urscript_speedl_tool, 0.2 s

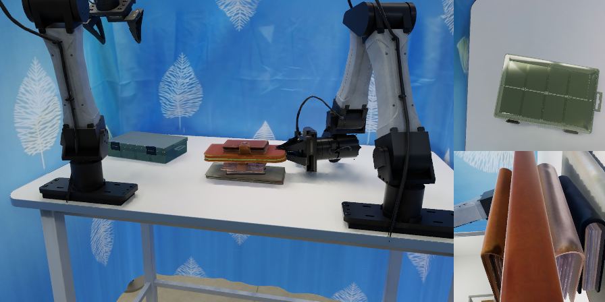R 123 260 865, -100 6 -7, 6 100 -3, 14. L -279 -8 1012, 12 86 50, 98 -1 -20, 98. Camera 320, 0 28 96, 100 0 0

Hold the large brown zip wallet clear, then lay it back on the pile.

speedl(in_tool([0.005, -0.010, -0.003, 0.01, 0.01, -0.04]), a=5) # right
rq_move(255) # right
speedl(in_tool([0.000, 0.000, 0.000, 0.00, 0.00, 0.00]), a=5) # left
rq_move(0) # left
